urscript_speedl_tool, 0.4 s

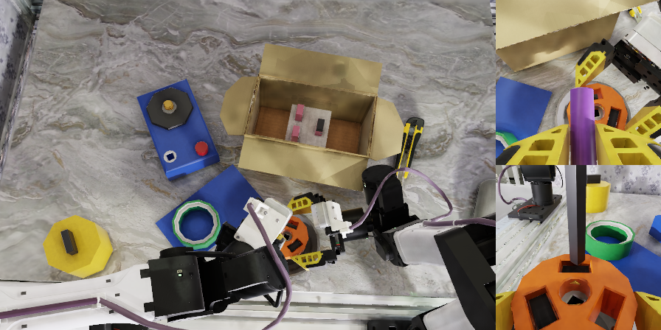R 63 854 177, -97 19 -13, -13 0 99, 78. L 14 758 162, 42 70 58, 83 -4 -55, 15. Camera 935, -2 94 35, 100 2 0

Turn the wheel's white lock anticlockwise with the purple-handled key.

speedl(in_tool([0.001, 0.000, -0.001, 0.00, 0.00, 0.00]), a=5) # right
rq_move(153) # right
speedl(in_tool([-0.001, 0.000, -0.001, 0.00, 0.01, 0.00]), a=5) # left
rq_move(255) # left
